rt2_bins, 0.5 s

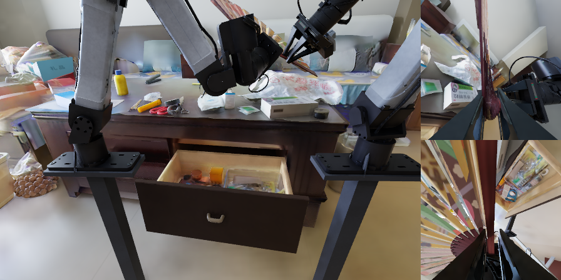R 242 -179 736, 25 59 -77, -81 -30 -50, 22. L 216 -110 751, 92 -38 13, -33 -55 76, 21. Camera -408 1 801, 89 7 -45, 6 -100 -3

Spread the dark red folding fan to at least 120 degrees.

0 128 128 128 128 129 128 195 127 127 128 128 127 126 230
